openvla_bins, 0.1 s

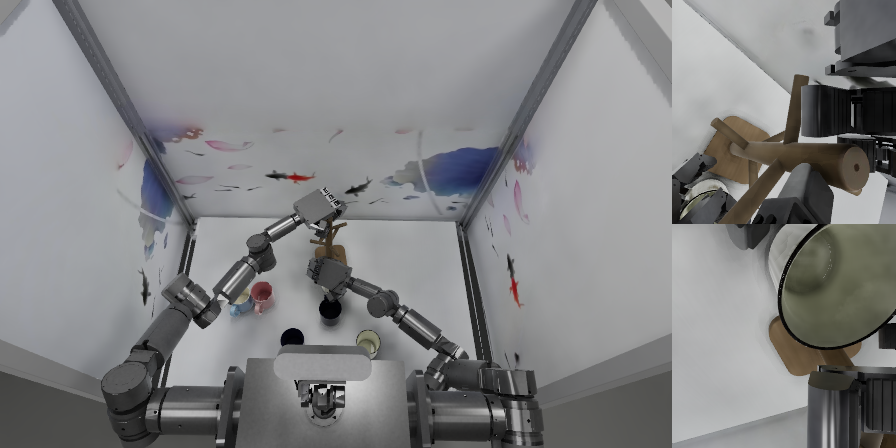R -11 201 1461, 22 20 96, 60 75 -29, 102, tips -59 -38 150, -92 -154 147, -68 -174 144, -6 -90 65. L -21 -9 1353, 12 54 83, 46 -77 44, 0, tips -57 96 113, -59 120 117, -22 93 84, -11 105 32. Camera 1418, 1 -54 -84

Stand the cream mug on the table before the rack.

128 129 128 127 127 128 130 128 128 128 128 128 128 128 127 128 128 128 128 128 128 128 128 128 128 0 128 128 128 128 128 128 128 128 128 128 128 128
